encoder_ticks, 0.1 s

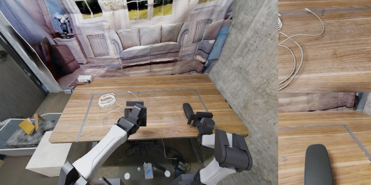R joints -20 98 29 55 -12 -3, 406 -368 59, 96 -14 -25, -15 -99 -1, 74. L joints -37 82 72 -36 -24 -22, 327 71 194, 75 -6 -65, -9 -100 0, 74. Camera -60 62 841, 70 -2 -71, -5 -100 -2
1815,3164,2375,2669,1916,2017,74,1625,2976,2867,1639,1777,1797,74

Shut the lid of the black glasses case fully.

1805,2953,2409,2292,1904,1986,74,1625,2976,2867,1639,1777,1797,73
